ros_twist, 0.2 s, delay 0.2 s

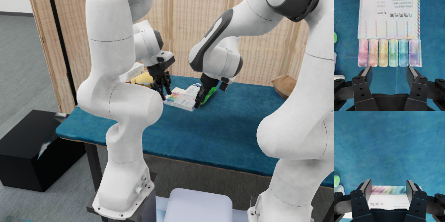R 404 91 141, 4 28 -96, -99 17 0, 50. L 423 251 139, -5 -36 -93, -99 15 -1, 50. Camera -574 -76 753, 79 26 -56, 31 -95 0

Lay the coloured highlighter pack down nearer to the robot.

right_twist: {linear: {x: -0.094, y: -0.092, z: -0.027}, angular: {x: 0.00, y: 0.00, z: 0.00}}
right_gripper: {position: 0.050}
left_twist: {linear: {x: -0.094, y: -0.092, z: -0.025}, angular: {x: 0.00, y: 0.00, z: 0.00}}
left_gripper: {position: 0.050}
